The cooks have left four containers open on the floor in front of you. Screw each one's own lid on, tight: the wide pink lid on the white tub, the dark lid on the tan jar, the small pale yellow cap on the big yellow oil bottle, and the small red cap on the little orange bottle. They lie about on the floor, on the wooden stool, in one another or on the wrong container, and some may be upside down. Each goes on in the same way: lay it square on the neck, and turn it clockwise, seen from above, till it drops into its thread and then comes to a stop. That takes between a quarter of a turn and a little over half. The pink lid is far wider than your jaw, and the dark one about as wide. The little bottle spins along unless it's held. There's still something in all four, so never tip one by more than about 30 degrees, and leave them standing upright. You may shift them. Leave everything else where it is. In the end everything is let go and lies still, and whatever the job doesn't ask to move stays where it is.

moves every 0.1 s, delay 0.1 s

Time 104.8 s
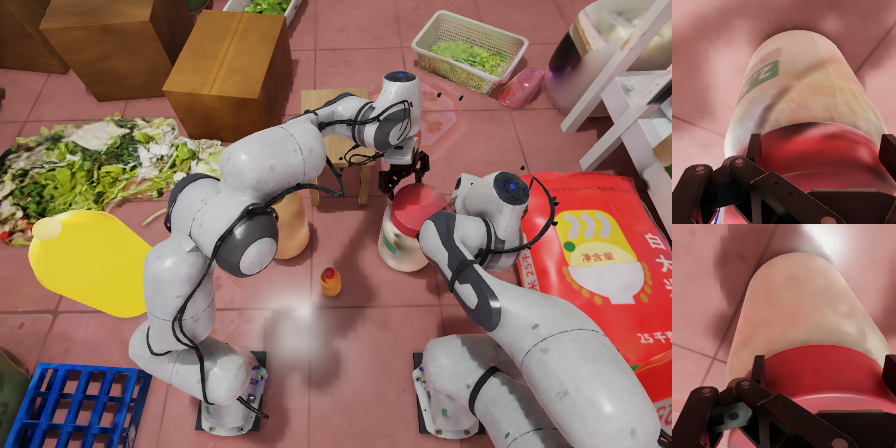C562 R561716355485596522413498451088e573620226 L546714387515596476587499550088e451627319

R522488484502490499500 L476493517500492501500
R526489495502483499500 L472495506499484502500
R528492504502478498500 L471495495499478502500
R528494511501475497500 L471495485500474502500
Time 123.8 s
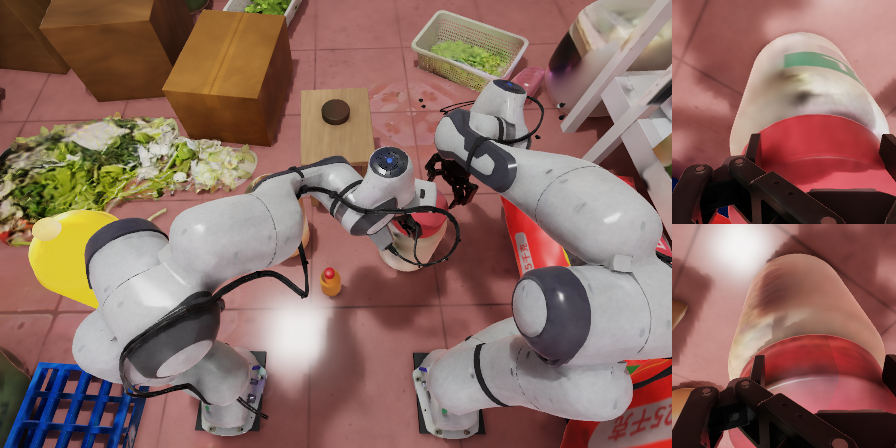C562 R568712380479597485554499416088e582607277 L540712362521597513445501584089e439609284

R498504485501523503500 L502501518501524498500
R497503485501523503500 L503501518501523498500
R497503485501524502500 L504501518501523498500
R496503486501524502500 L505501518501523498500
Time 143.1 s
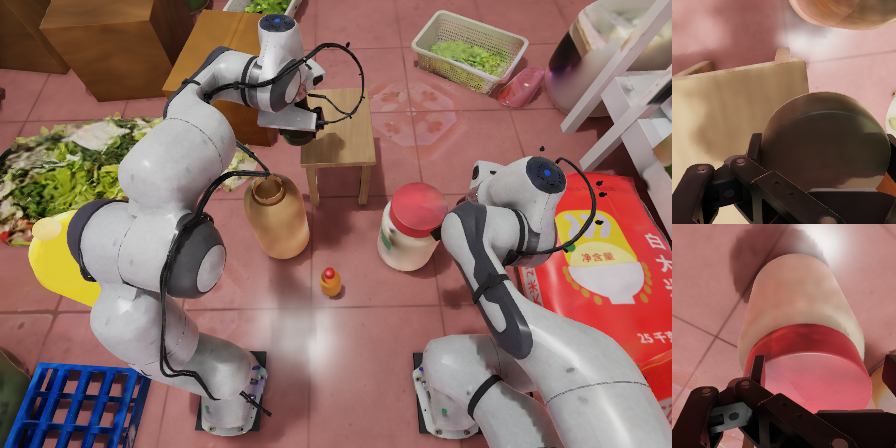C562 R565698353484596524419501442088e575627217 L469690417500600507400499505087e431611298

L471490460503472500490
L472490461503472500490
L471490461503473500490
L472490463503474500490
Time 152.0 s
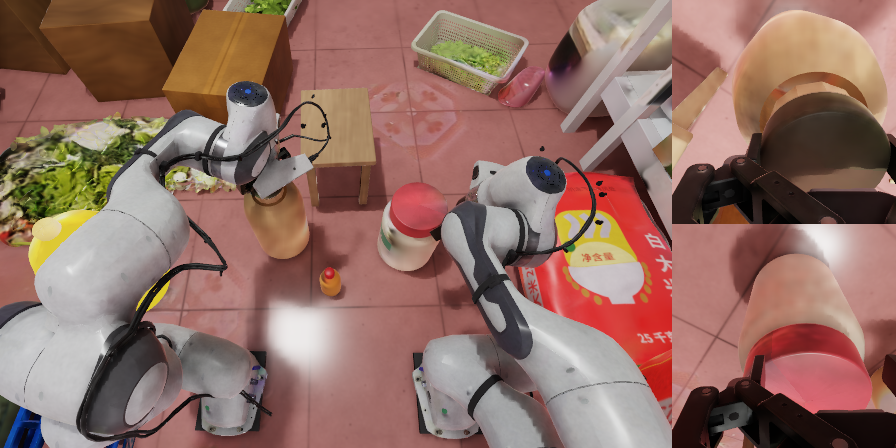C562 R565698353484596524419501442088e575627217 L451695381491599511421499439087e422607262

L501501502
L502501503
L503501503
L502501503
L502501503
L501501503
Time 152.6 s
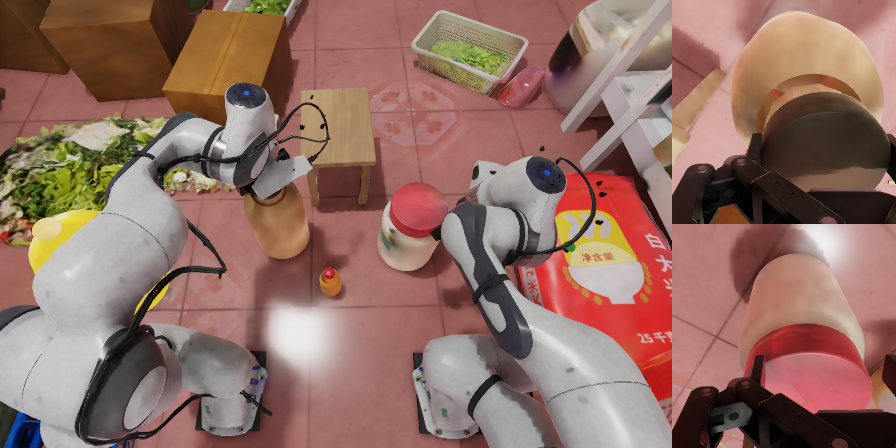C562 R565698353484596524419501442088e575627217 L451695380491599511421500439087e421607261

L501501503
L501501502
L501501502
L501502502
L501503502
L501504503
L501504503
L501505502
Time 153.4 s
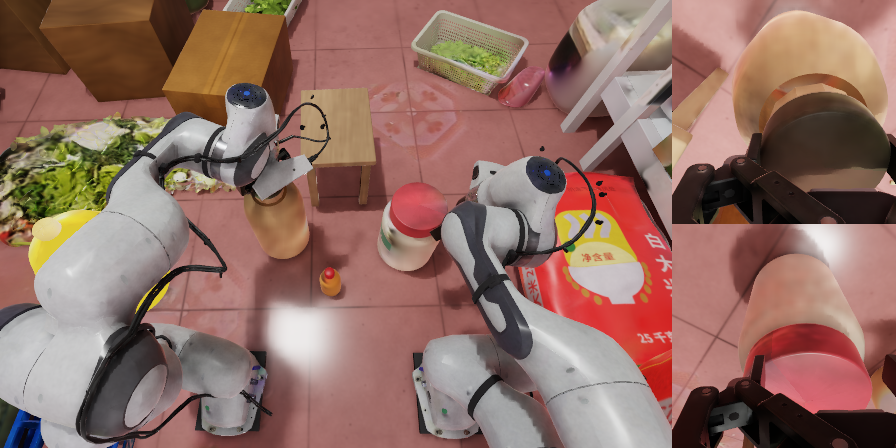C562 R565698353484596524419501442088e575627217 L452696381491599511421500439087e422607262

L501505501
L500505500
L500506500
L500507500
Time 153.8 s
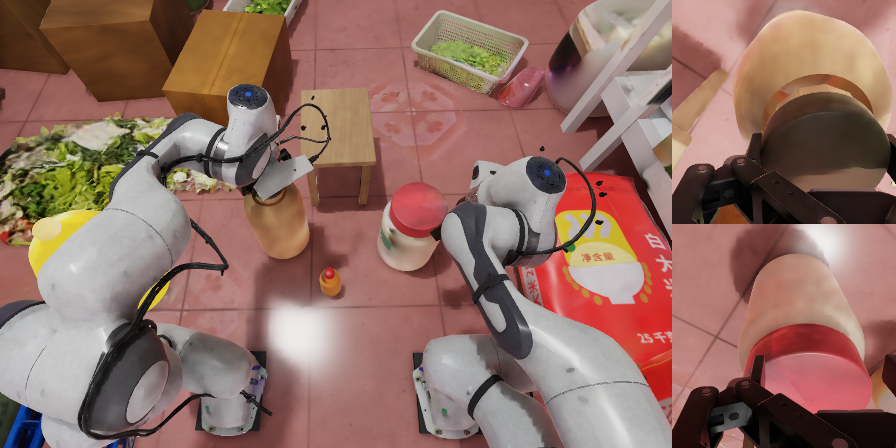C562 R565698353484596524419501442088e575627217 L452697381491599511421500439087e422607263

L500509499
L501511500
L500512500
L501509501
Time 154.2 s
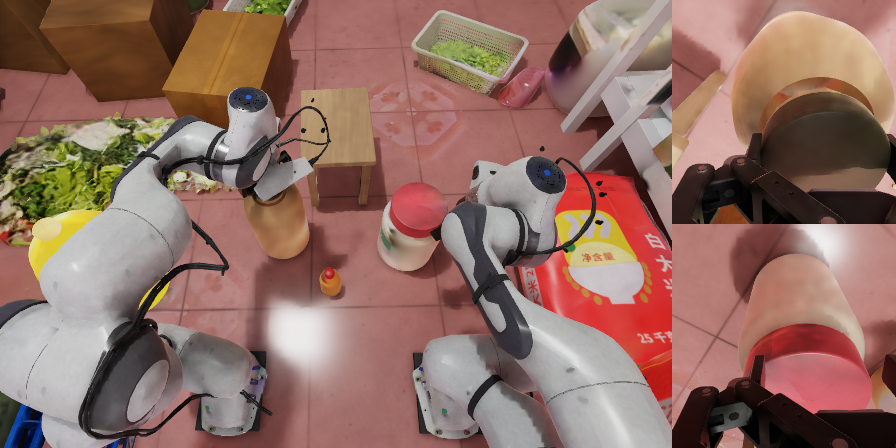C562 R565698353484596524419501442088e575627217 L452699381492599510421500439087e422607263

L500508501
L500507501
L501505501
L501505501
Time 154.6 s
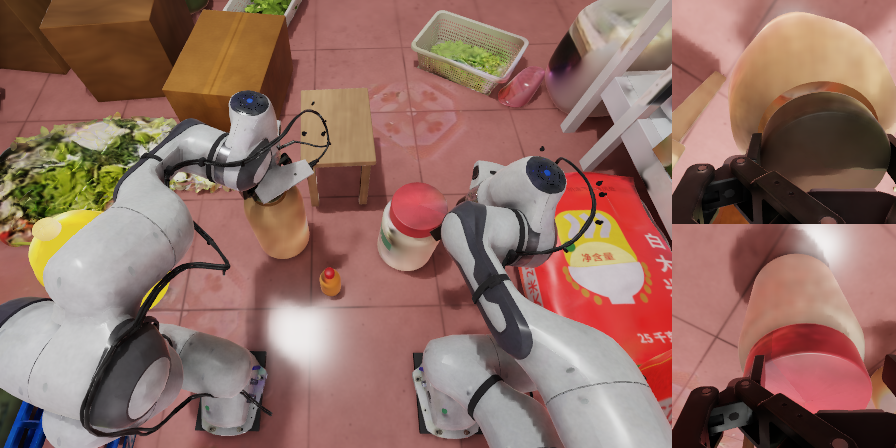C562 R565698353484596524419501442088e575627217 L452701381492599510421500439087e422607263

L500505501
L500505501
L500505501
L500505501
L500505501
L500505501
L500505501
L500505501
L500505501
L500505501
L500505501
L500505501501508500490
L500505501501516500490
L500506500501523500490
L500506500501527499490
L500506499501528499490
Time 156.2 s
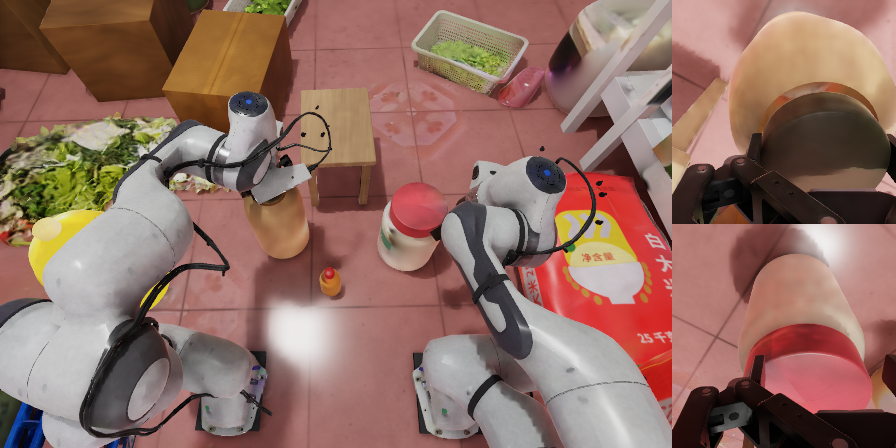C562 R565698353484596524419501442088e575627217 L451701382493599512412499452087e422607263

L501506499500529499490
L502506498500529499490
L502507498500529499490
L502507498500529498490
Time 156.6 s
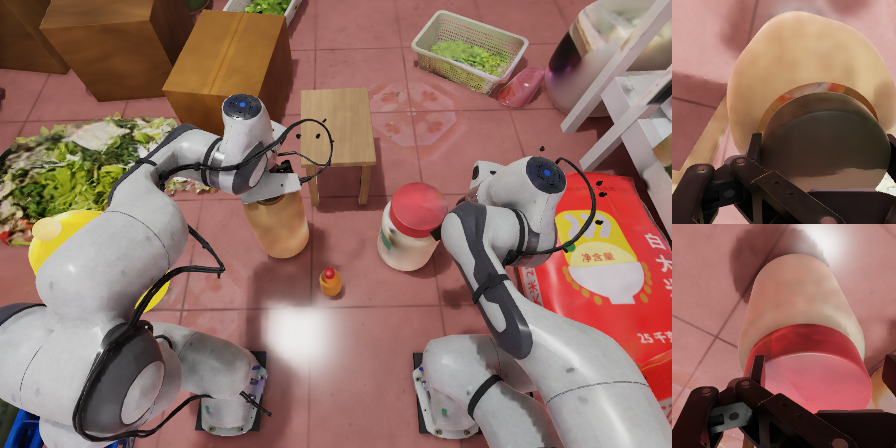C562 R565698353484596524419501442088e575627217 L451701382495599513403498477087e420607262

L502507498500529498490
L502507497500529498490
L502508497500529499490
L502508497500521499490
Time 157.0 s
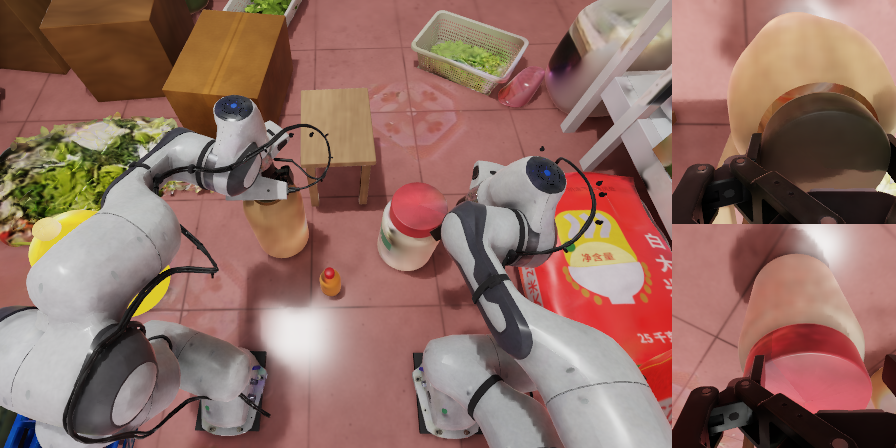C562 R565698353484596524419501442088e575627217 L451701382500599513400499504087e418608261

L502508497500514499490
L503507497500507499490
L503506497500505498490
L503506497500503498490
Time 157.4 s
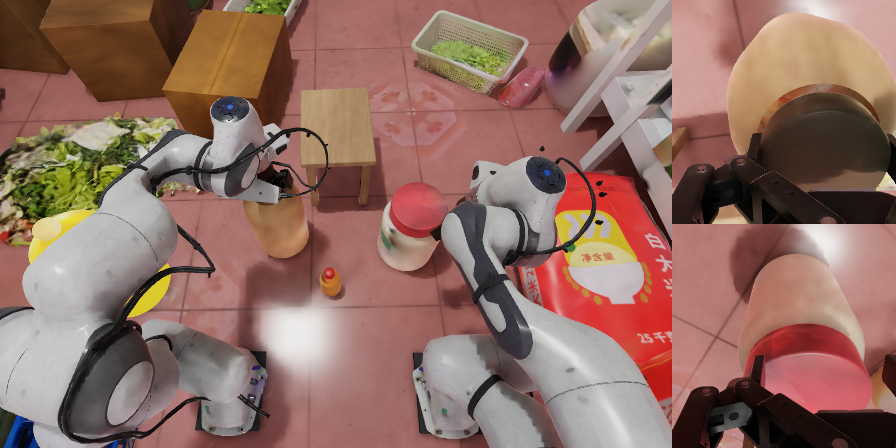C562 R565698353484596524419501442088e575627217 L451702382500599513401499513087e417608261

L503505497500503498490
L503505497500503499490
L503505497500503499490
L503505497500503499490
L503505497500503499490
L503505497500503499490
L503505497500503499490
L503505497500503499490
L503506497500511498490
L502508497500519498490
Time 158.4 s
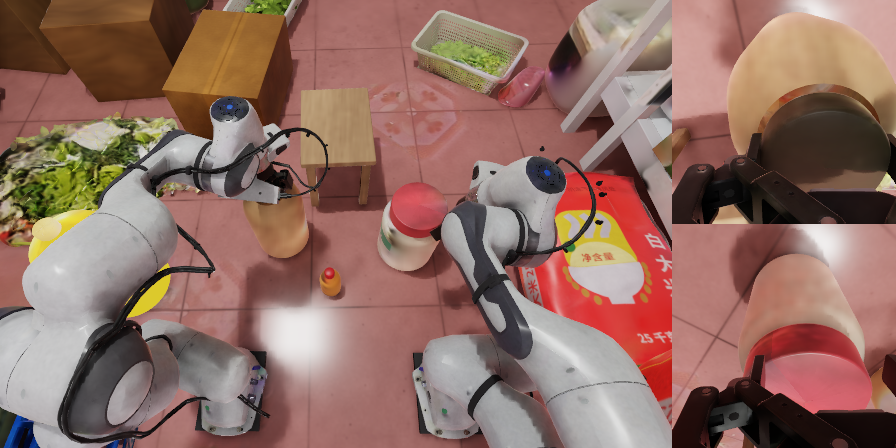C562 R565698353484596524419501442088e575627217 L451702382501599513401499515087e417608261

L502508497500525498490
L502507497500527498490
L502507497500528499490
L502507497500529499490
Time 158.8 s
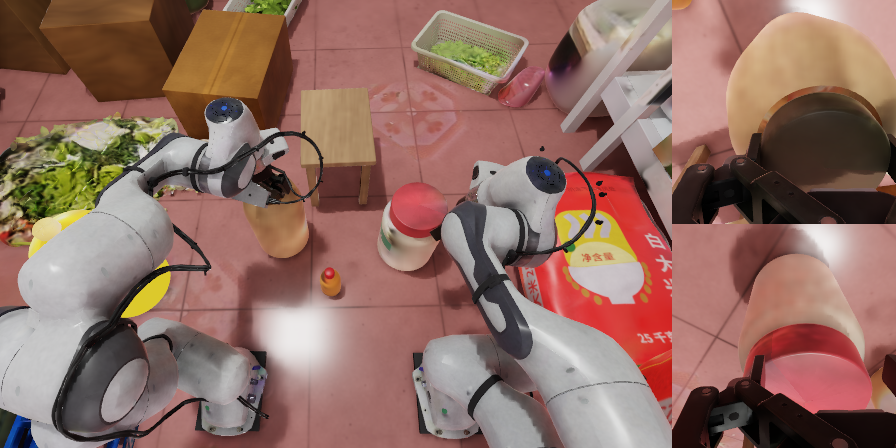C562 R565698353484596524419501442088e575627217 L451703382504599513406499535087e416608262

L502507497500529499490
L502507497500529499490
L502507497500529499490
L502507497499529499490
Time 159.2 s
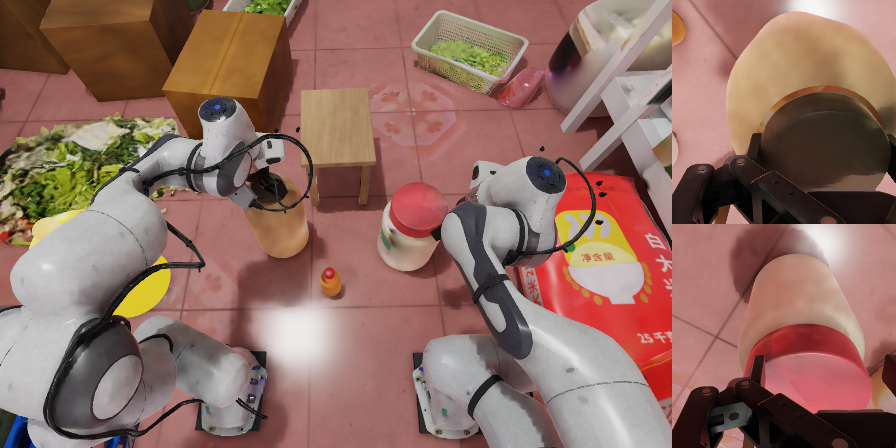C562 R565698353484596524419501442088e575627217 L450703382508599511421499562087e413608262

L502507497499529499490
L502507497499530499490
L502507497498530500490
L502507497498530500490
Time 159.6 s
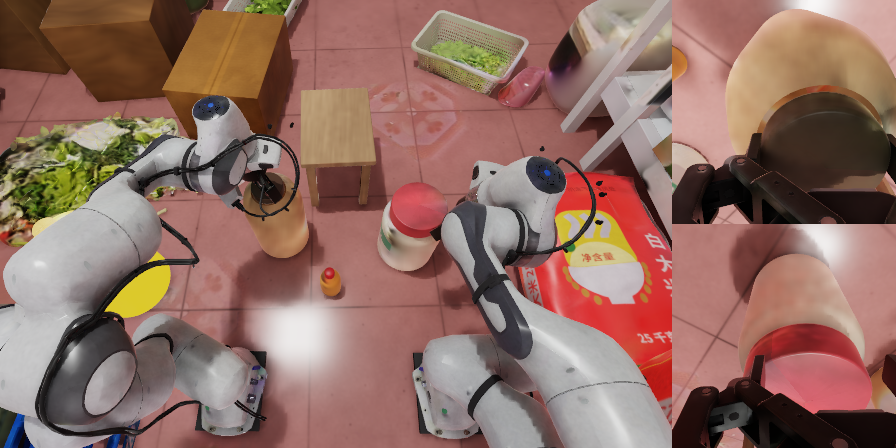C562 R565698353484596524419501442088e575627217 L450703382511599510441498581087e411608263

L501507496498529500490
L501507496497530500490
L501507496497531501490
L501507496497531502490
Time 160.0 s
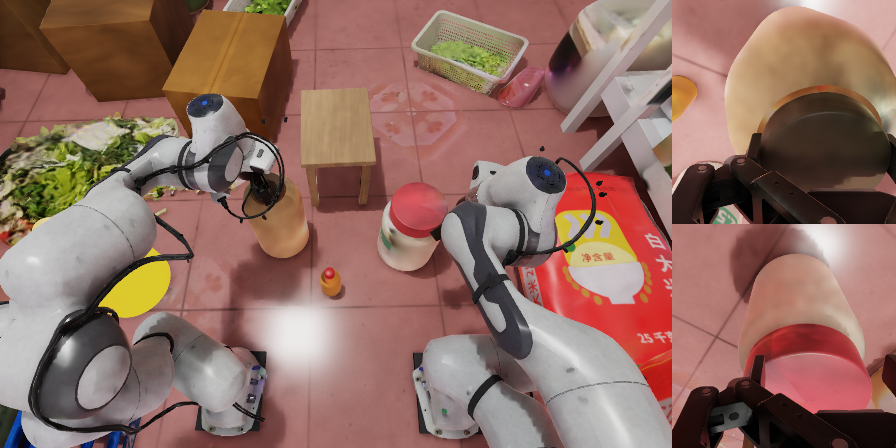C562 R565698353484596524419501442088e575627217 L451703382514599508461498592087e410608265

L501507497497532502490
L501507497497532502490
L501507497497533502490
L500507497497533502490
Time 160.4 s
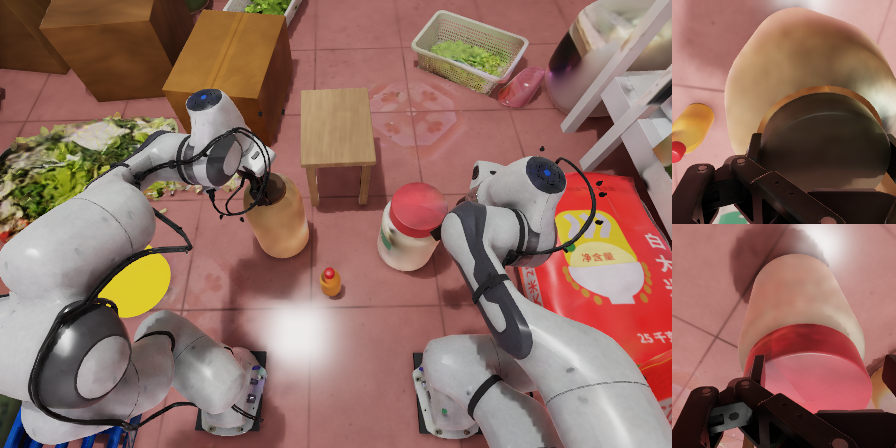C562 R565698353484596524419501442088e575627217 L451703382515599503490498600087e409608267

L500507497498533501490
L500507497498532501490
L501507497498524501490
L500507497497516502490
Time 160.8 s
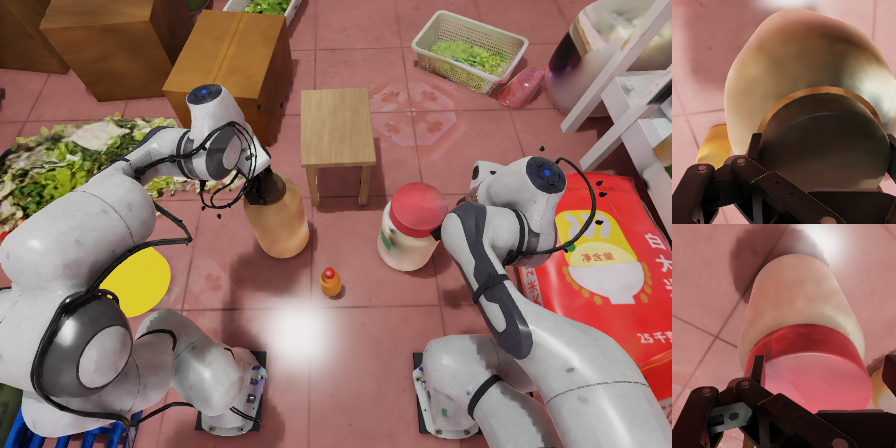C562 R565698353484596524419501442088e575627217 L451703382515599500516498599087e409608270

L500506497497511502490
L500506496497508502490
L500506496498507501490
L500506496498506501490
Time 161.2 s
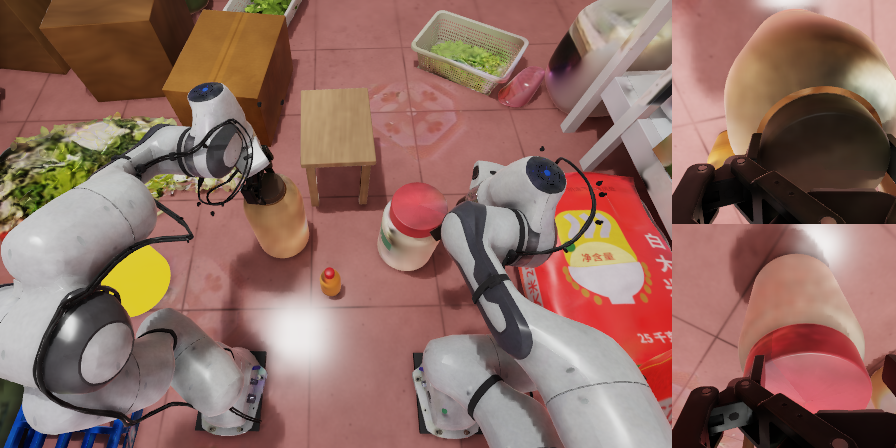C562 R565698353484596524419501442088e575627217 L451703382515599499522498598087e409608270

L500506496498504501490
L500506496498503502490
L500506497498502502490
L500506497
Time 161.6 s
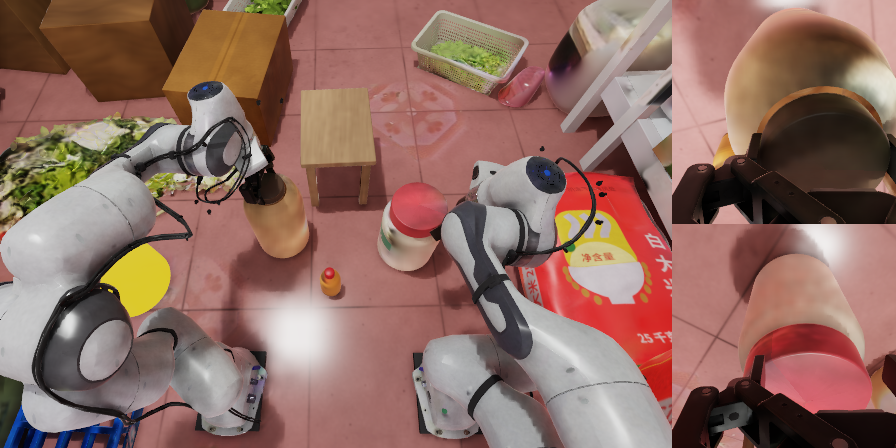C562 R565698353484596524419501442088e575627217 L451703382515599498526498597087e409608271

L500506496
L500506496
L500506496
L500506497498507502490
L500506497498515502490
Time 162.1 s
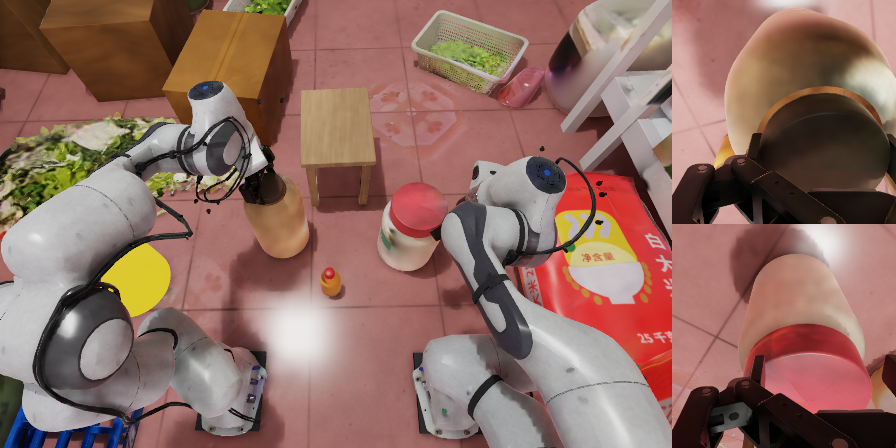C562 R565698353484596524419501442088e575627217 L451703382515599497528498596087e409608272

L500506497498521502490
L500506497498523502490
L500506497499524502490
L500506497499525502490
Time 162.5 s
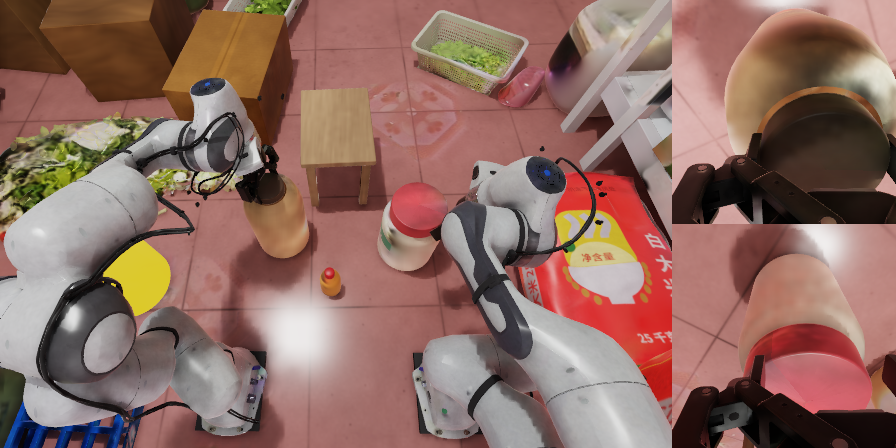C562 R565698353484596524419501442088e575627217 L451703382514599494548498588087e410608273

L500506497499526502490
L500500500500500500490
L500500500500500500490
L499500500500496500490
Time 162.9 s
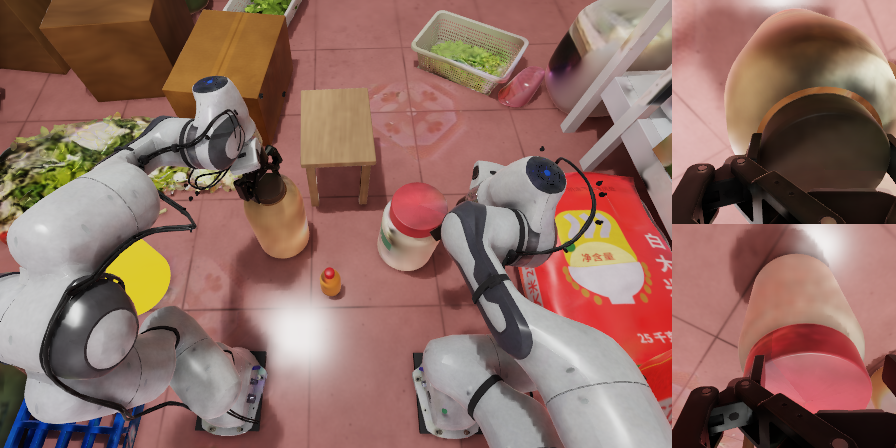C562 R565698353484596524419501442088e575627217 L451703382513599493554498584087e410608274

L499500500500496500490
L499501501500503500490
L499503501500510500490
L500504501500516500490
L500505501500521500490
L499505501500523500490
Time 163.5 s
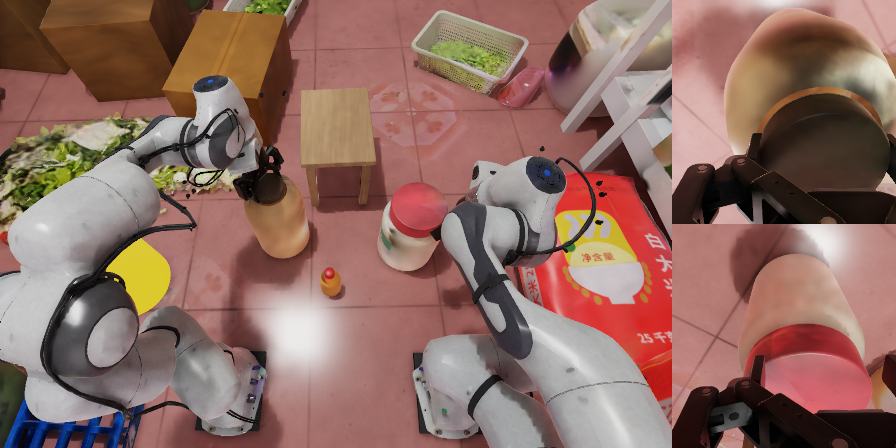C562 R565698353484596524419501442088e575627217 L451703382513599492561498579087e410608275

L499505501500524501490
L500500500500500500490
L500500500500500500490
L497499496500496500490
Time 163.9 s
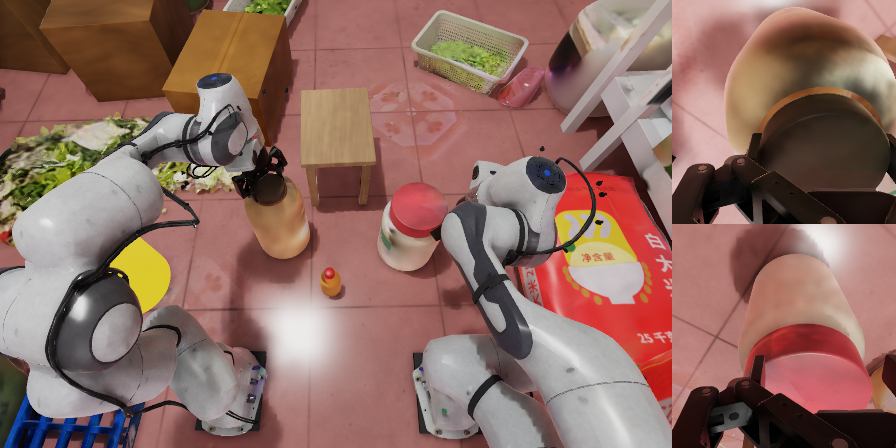C562 R565698353484596524419501442088e575627217 L452703382512599490571498570087e411608276

L497499496500497500490
L497499496500497500514
L497499496500497500500
L497499496500497500500
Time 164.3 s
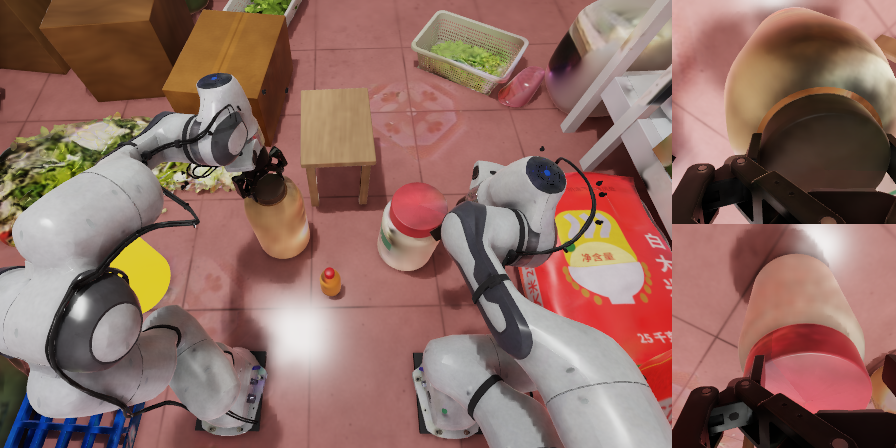C562 R565698353484596524419501442088e575627217 L452703382512599490571498570087e411608276

L497499496500497500500
L497498497500497500500
L497498497500497500500
L497498497
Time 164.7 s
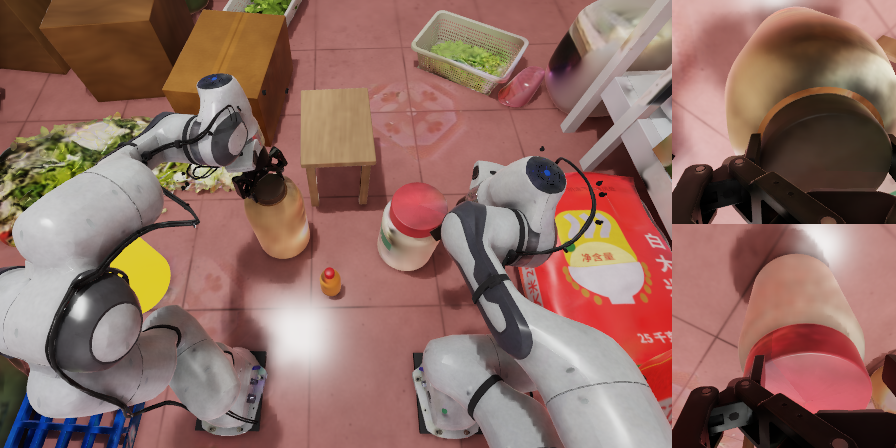C562 R565698353484596524419501442088e575627217 L452703382512599490570499571088e411608276

L497498497
L497498497
L497498497
L497498498
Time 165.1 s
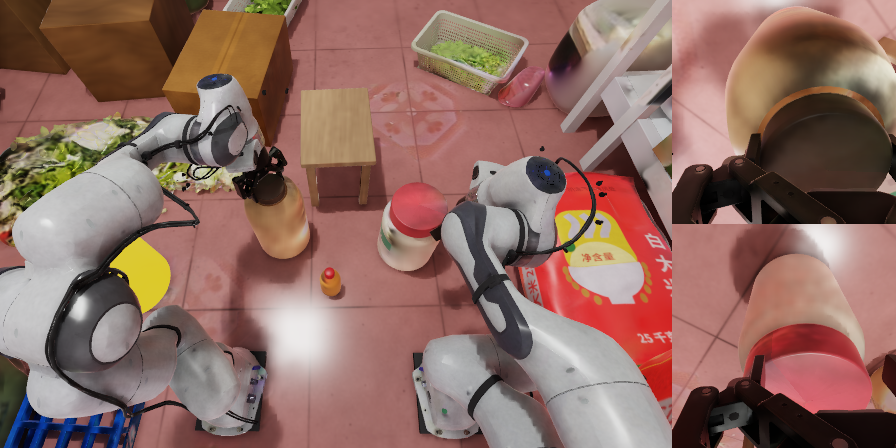C562 R565698353484596524419501442088e575627217 L452703382512599490569499572088e411608276

L497498498
L497498498
L497497498
L497497498
L498491498
L498486498
L498475498
L498465497
L498456499
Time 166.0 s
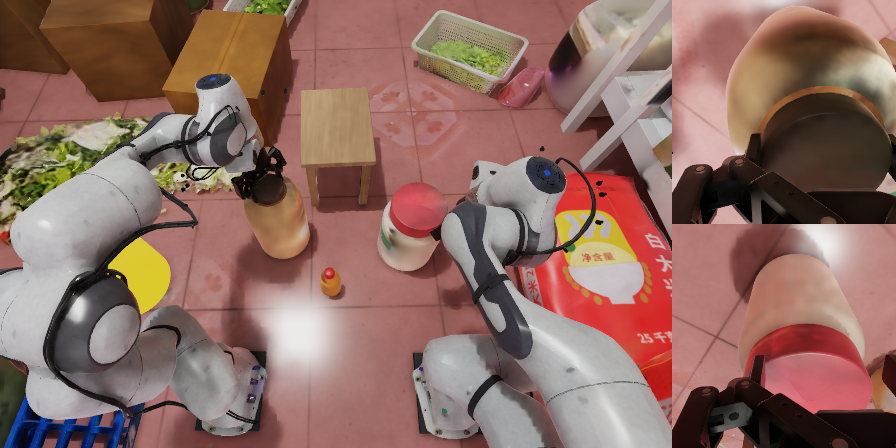C562 R565698353484596524419501442088e575627217 L451702381512599490569499573088e410608275

L499451501
L499457501
L500465502
L503478505
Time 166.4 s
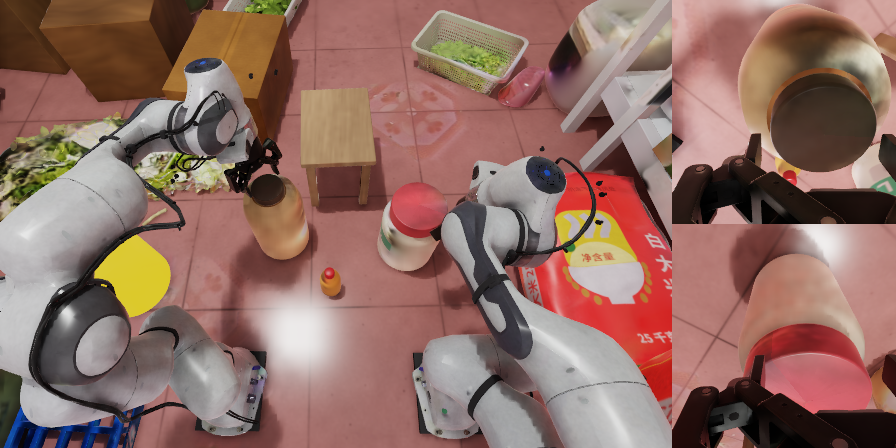C562 R565698353484596524419501442088e575627217 L449691380513599490569499573088e408608272

L505487506
L507492507
L507493507
L507493507
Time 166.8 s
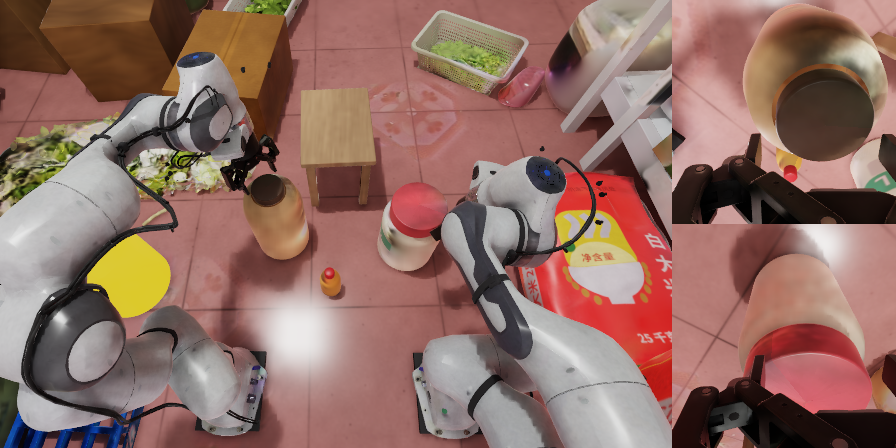C562 R565698353484596524419501442088e575627217 L449690379513599490568498573088e407608271

L506493507
L505494507
L504496506
L502499505
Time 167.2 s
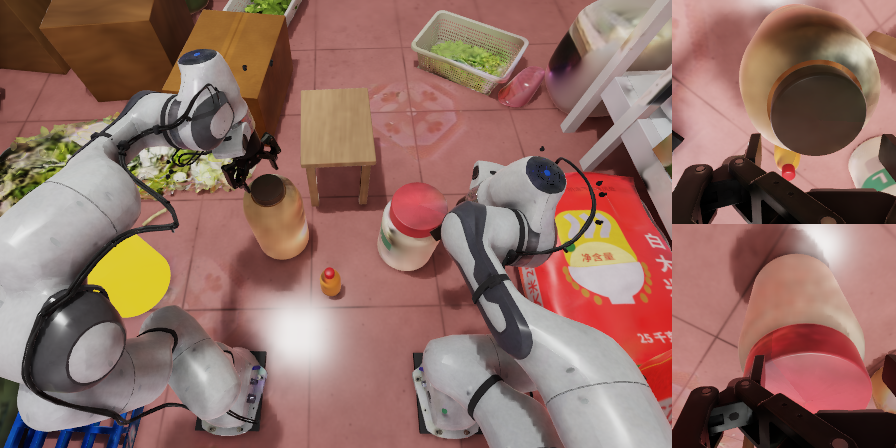C562 R565698353484596524419501442088e575627217 L450688380513599491569498572088e407608271

L501502504
L501503503
L501503502
hold
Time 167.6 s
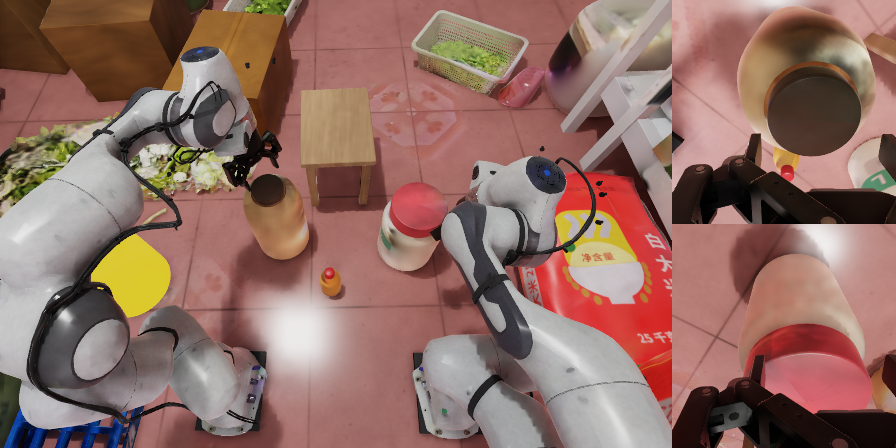C562 R565698353484596524419501442088e575627217 L451688381512599491569499572088e408608272

hold
hold
hold
hold
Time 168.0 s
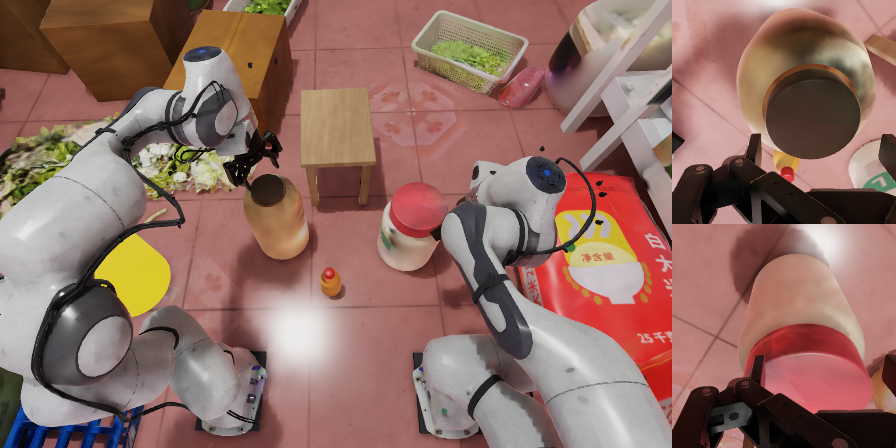C562 R565698353484596524419501442088e575627217 L451688381511599490569499572088e409608273

hold
hold
hold
hold
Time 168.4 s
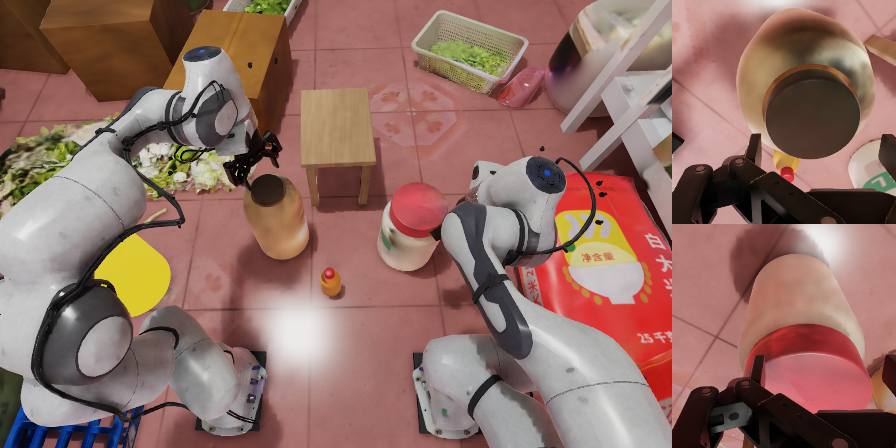C562 R565698353484596524419501442088e575627217 L451688381511599490569499572088e409608273

hold
hold
hold
hold
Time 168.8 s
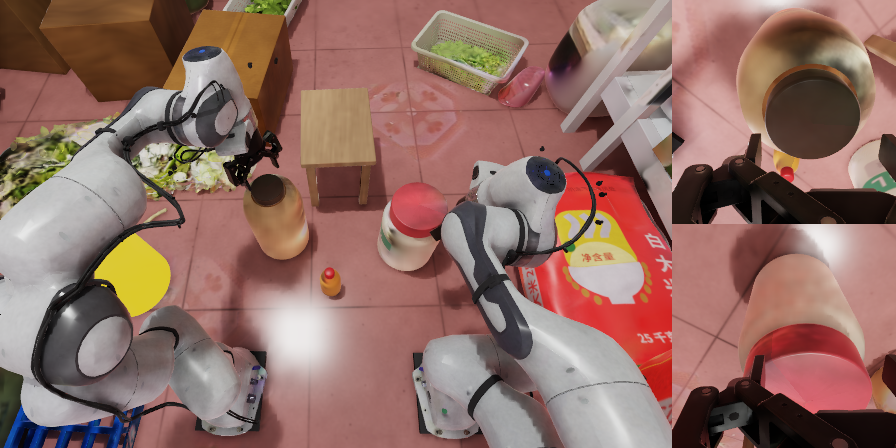C562 R565698353484596524419501442088e575627217 L451688381511599490569499572088e409608273

hold
hold
hold
hold
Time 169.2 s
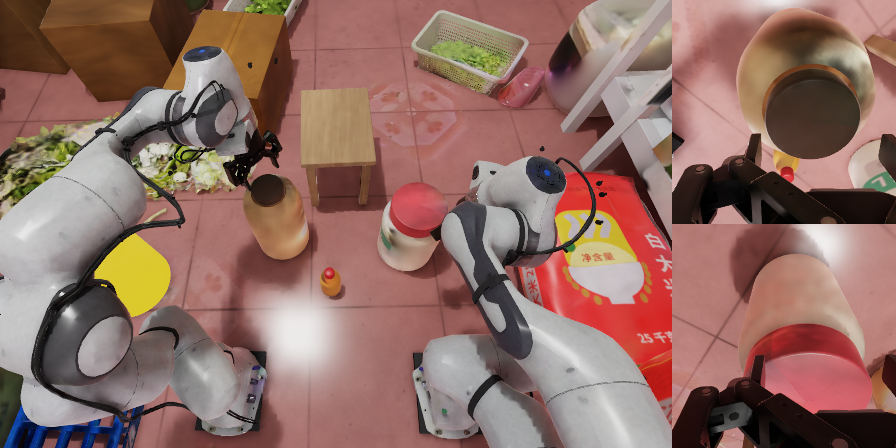C562 R565698353484596524419501442088e575627217 L451688381511599490569499572088e409608273

done
